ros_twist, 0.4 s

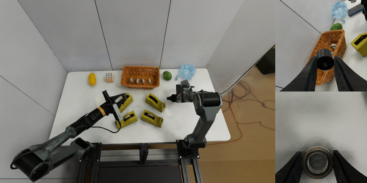R 351 -290 24, 47 0 -88, -1 -100 0, 40. L 237 84 272, 68 -71 -20, -62 -41 -67, 23. Camera -154 -1 974, 52 0 -86, -4 -100 -2

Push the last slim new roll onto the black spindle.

right_twist: {linear: {x: -0.044, y: 0.084, z: 0.231}, angular: {x: 0.66, y: -0.31, z: -0.55}}
right_gripper: {position: 0.030}
left_twist: {linear: {x: 0.000, y: 0.000, z: 0.000}, angular: {x: 0.00, y: 0.00, z: 0.00}}
left_gripper: {position: 0.000}
